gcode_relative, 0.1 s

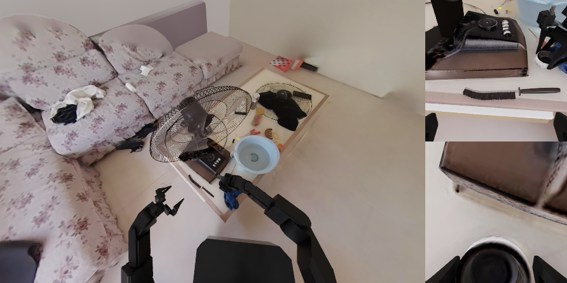R 629 152 14, 16 45 -88, 94 -35 0, 60. L 521 402 161, 74 -53 -40, -58 -81 0, 99. Base. Camera 420 162 908, 50 8 -86, 8 -100 -4

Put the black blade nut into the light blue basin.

T1 G91 G1 X0.0 Y0.0 Z0.0 A0.0 B0.0 C0.0 S45.5
